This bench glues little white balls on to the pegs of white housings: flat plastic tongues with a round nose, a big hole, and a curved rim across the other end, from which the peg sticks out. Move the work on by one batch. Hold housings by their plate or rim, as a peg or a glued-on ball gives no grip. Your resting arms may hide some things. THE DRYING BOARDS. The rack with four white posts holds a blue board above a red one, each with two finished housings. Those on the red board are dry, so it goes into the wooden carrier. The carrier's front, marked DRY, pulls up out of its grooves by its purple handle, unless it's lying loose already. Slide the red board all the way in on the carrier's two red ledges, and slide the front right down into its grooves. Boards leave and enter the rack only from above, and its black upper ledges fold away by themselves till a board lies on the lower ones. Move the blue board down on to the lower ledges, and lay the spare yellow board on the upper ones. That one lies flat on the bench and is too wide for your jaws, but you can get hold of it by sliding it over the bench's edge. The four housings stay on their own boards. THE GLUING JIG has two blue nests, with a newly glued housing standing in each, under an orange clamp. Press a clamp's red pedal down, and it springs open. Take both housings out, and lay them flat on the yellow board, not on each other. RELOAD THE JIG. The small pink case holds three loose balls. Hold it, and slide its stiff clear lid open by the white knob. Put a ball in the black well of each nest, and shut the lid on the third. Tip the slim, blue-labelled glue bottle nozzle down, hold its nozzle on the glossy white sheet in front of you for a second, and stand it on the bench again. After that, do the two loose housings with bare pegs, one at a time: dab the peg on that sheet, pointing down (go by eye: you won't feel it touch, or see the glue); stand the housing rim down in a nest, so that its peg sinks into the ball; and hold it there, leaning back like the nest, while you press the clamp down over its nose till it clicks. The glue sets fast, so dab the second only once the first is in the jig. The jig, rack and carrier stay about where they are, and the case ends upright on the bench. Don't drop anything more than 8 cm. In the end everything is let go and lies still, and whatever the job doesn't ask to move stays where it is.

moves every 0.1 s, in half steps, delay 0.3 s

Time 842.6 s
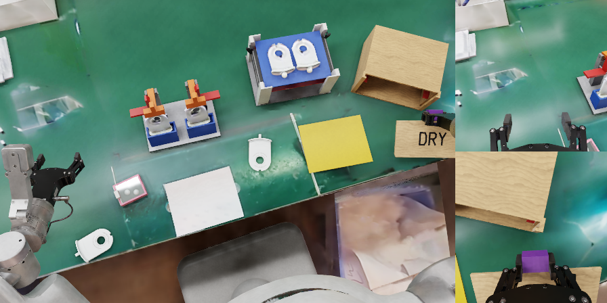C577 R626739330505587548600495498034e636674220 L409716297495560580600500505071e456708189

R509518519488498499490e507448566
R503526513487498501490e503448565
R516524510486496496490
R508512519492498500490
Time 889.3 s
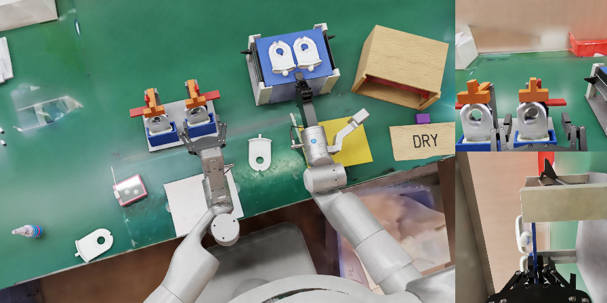C577 R542734355481499598501600501004e591708223 L483731323477512597597500523070e453708197

R499518498
R498514499
R496514499
R496516499e504500509
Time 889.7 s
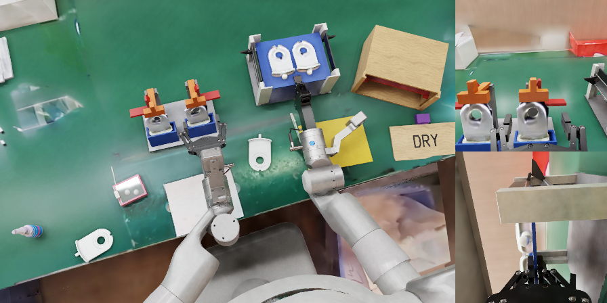C577 R542738355481499598501600501004e589708224 L483731323477512597597500523070e453708197

R496514499e506500510
R498512499
R498512499
R499512498
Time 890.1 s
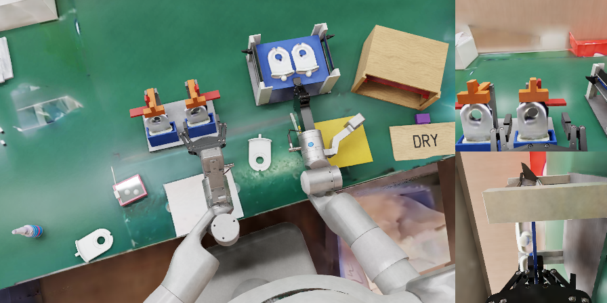C577 R542741354481500598500600500004e589708225 L483731323477512597597500523070e453708197

R497508497
R497504497
hold
hold
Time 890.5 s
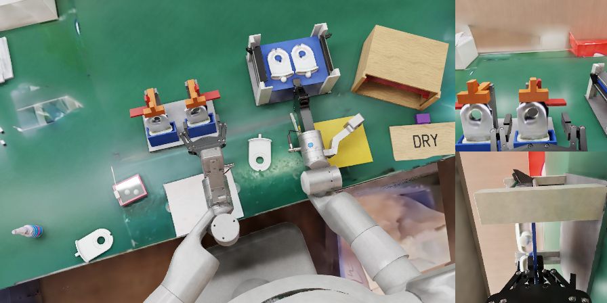C577 R542743355481499598501600501004e589708226 L483731323477512597597500523070e453708197

hold
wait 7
R500500500500500500540
R502500501500500500540
R508500471500500500540
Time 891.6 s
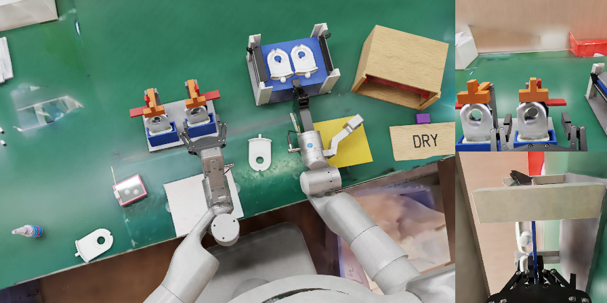C577 R542743354481500598500600501004e589708226 L483731323477512597597500523070e453708197

R513500441500498500521
R516506438499498498508
R517498467494488490500
R517484492494476484500
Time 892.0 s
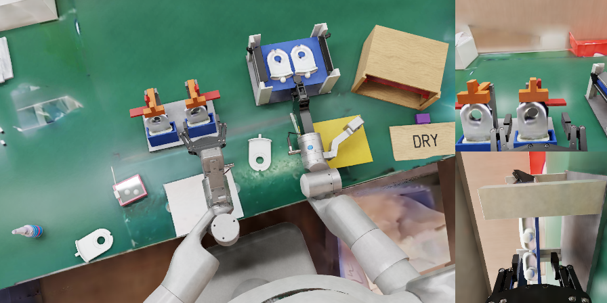C577 R542742351481499598499600501047e591708224 L483731323477512597597500523070e453708197

R524480504494470478500
R527488507492468475500
R530494506490468475500
R534498505490470475500
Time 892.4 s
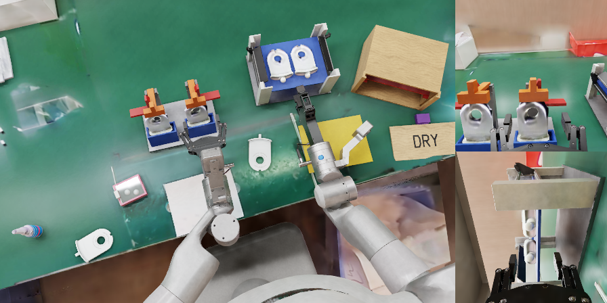C577 R544741345470505595506600497051e601704219 L483731323477512597597500523070e453708197

R537502500491472473500
R540506498489474472500
R545508495487474472500
R549508494487474470500
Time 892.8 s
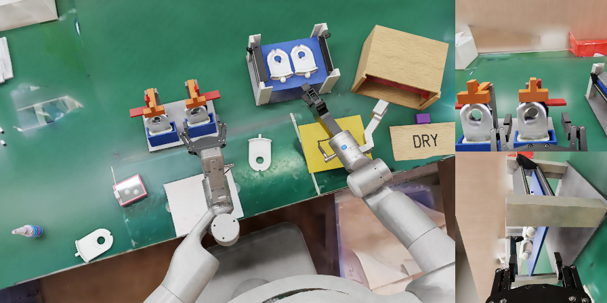C577 R548741346451518585524597493051e616696224 L483731323477512597597500523070e453708197

R553510493488476468500
R556512492488476468500
R561514489487476470500
R567514491488478468500
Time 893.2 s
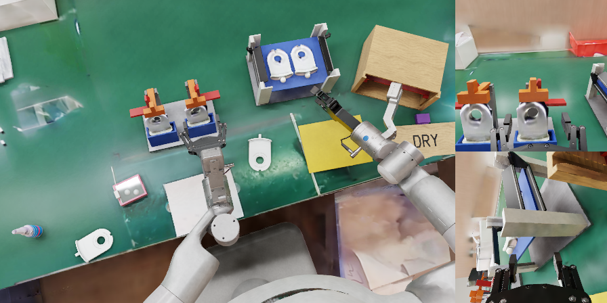C577 R556743344442537572544589490051e628686230 L483731323477512597597500523070e453708197

R573514488486480465500
R575512489486482465500
R579510490486482467500
R580508488488482468500
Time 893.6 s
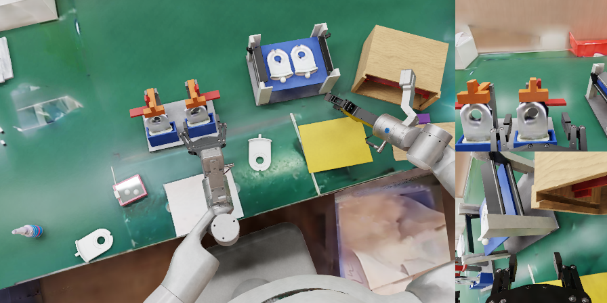C577 R567747341441556558563577490051e636674237 L483731323477512597597500523070e453708197

R555502496494490478500
R555502494494490478500
R565504488488488474500
R559500497492490477500
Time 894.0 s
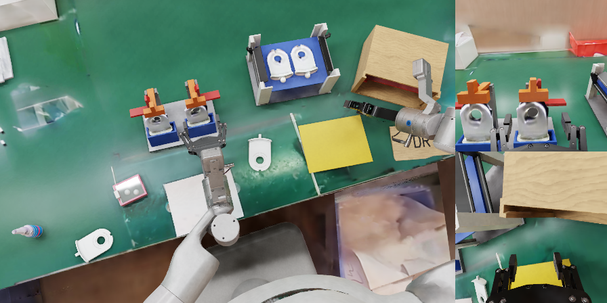C577 R581749338448573545579561493051e641663242 L483731323477512597597500523070e453708197

R559498497494490478500
R570498494491488473500
R563496496492492475500e503472513
R561492496492492475500
